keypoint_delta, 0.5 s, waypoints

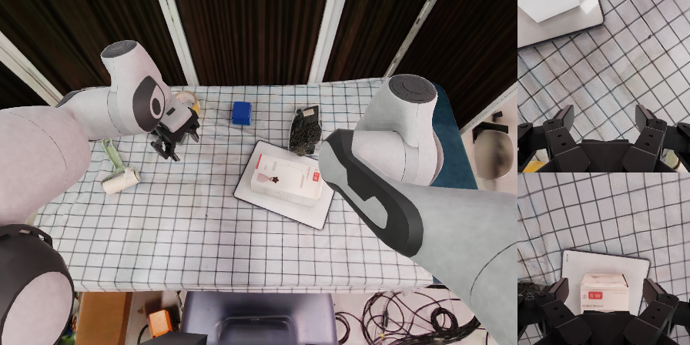R 226 668 283, 0 100 -1, -25 -1 -97, 85. L -216 715 385, 15 98 -12, -61 0 -79, 70. Camera 857, -1 92 40, 100 1 0

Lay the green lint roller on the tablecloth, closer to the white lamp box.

R501500500500500494502500503 L314522513451503542485504493
